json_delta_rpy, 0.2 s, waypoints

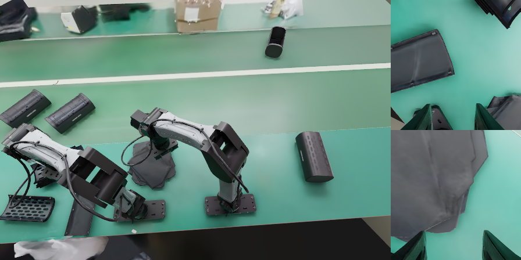R 199 70 108, 5 0 -100, 50 -87 2, 49. L 118 389 161, 0 0 -100, 94 -35 0, 37. Camera -155 -34 854, 52 -3 -85, -6 -100 0

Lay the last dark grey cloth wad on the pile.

{"right": {"position": {"x": 8.3, "y": -44.6, "z": 8.1}, "rotation": {"roll": 0.3, "pitch": -2.2, "yaw": -0.5}, "grip": 0.51}, "left": {"position": {"x": 0.1, "y": -0.1, "z": 0.1}, "rotation": {"roll": 0.0, "pitch": 0.1, "yaw": 0.1}}}
